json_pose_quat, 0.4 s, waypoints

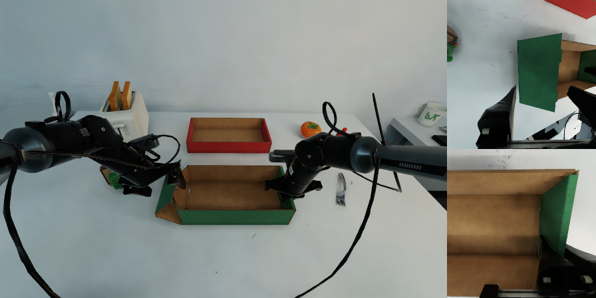R 316 -159 45, 13 0 -99, 0 -100 0, 8. L 304 170 108, 17 -38 -91, -4 -92 38, 98. Camera 15 32 512, 73 -2 -68, -1 -100 2
{"right": {"position": [0.316, -0.159, 0.045], "rotation": [0.001, -0.998, 0.002, -0.067], "gripper": 0.008}, "left": {"position": [0.304, 0.170, 0.108], "rotation": [0.194, 0.977, -0.001, 0.087], "gripper": 0.098}}

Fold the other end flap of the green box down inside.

{"right": {"position": [0.323, -0.161, 0.048], "rotation": [-0.002, -0.997, 0.002, -0.080], "gripper": 0.000}, "left": {"position": [0.309, 0.168, 0.092], "rotation": [0.185, 0.979, 0.008, 0.090], "gripper": 0.099}}
